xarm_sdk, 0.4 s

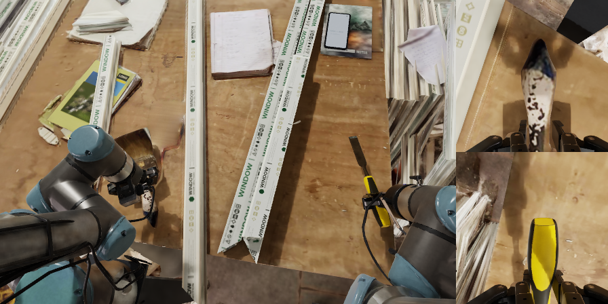R 332 -280 95, 33 9 -94, -28 96 0, 30. L 275 351 69, 0 0 -100, -50 86 0, 35. Camera 73 -2 866, 40 15 -91, 16 -98 -9
right.set_servo_cartesian([331.9, -280.1, 95.4, -179.9, 20.2, -164.0])
right.set_gripper_position(289)
left.set_servo_cartesian([274.7, 350.6, 68.8, 179.8, 0.1, -149.7])
left.set_gripper_position(335)

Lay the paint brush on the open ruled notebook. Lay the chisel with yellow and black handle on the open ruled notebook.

right.set_servo_cartesian([435.4, -192.5, 138.3, -179.9, 20.1, -165.0])
right.set_gripper_position(0)
left.set_servo_cartesian([340.2, 360.9, 123.8, 179.9, 0.0, -152.3])
left.set_gripper_position(5)
